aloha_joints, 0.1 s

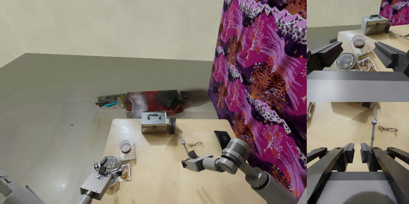R joints 110 -81 -117 -107 10 89 31, 461 -179 112, 45 17 -88, 35 -94 -1, 15. L joints 65 72 19 -96 46 96 -121, 457 210 129, 88 -22 -41, -24 -97 0, 73. Torso joints 45. Base. Camera 104 -1 886, 73 0 -68, 0 -100 0
[1.141, 1.256, 0.338, -1.680, 0.807, 1.671, -2.105, 0.98, 1.917, -1.419, -2.045, -1.866, 0.169, 1.545, 0.534, 0.20, 0.045, 0.000, 0.000, 0.000]

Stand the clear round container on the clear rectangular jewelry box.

[1.147, 1.253, 0.340, -1.699, 0.815, 1.685, -2.094, 1.00, 1.917, -1.419, -2.045, -1.866, 0.169, 1.545, 0.534, 0.17, 0.045, 0.000, 0.000, 0.000]
